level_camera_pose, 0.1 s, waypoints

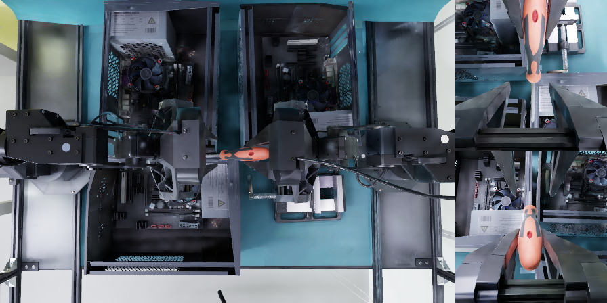R 50 487 18, -71 71 -2, -1 1 100, 21. L -20 500 22, 69 72 0, 1 -1 -100, 41. Camera 830, 2 100 5, 100 -2 0
R513622254429571498499501600021 L495625255569572500501499400041

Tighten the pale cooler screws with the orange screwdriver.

R512621255429570499499501600000 L495623255571571500501499400042
